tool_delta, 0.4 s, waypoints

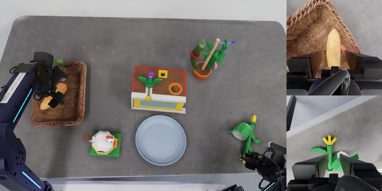R 423 806 140, -4 83 56, -92 -24 29, 24. L -335 780 355, -22 96 15, -80 -26 53, 51. Camera 865, 4 90 43, 100 -4 0

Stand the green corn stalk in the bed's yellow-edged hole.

R503490497506502500501 L502498500501500500501
